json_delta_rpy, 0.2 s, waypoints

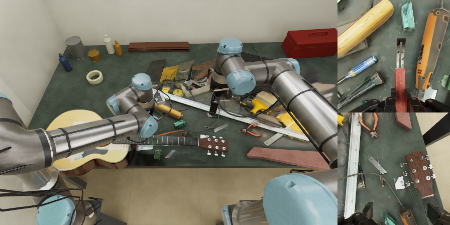R 430 -201 247, -8 3 -100, -95 30 9, 88. L 443 106 101, 0 1 -100, -93 -36 0, 17. Camera -81 -16 954, 56 2 -83, 0 -100 -2

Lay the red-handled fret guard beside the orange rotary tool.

{"right": {"position": {"x": 0.2, "y": 0.8, "z": 0.2}, "rotation": {"roll": 0.0, "pitch": 0.2, "yaw": -0.2}}, "left": {"position": {"x": -3.7, "y": 5.3, "z": -63.6}, "rotation": {"roll": 0.2, "pitch": 0.2, "yaw": 0.0}, "grip": 0.00}}
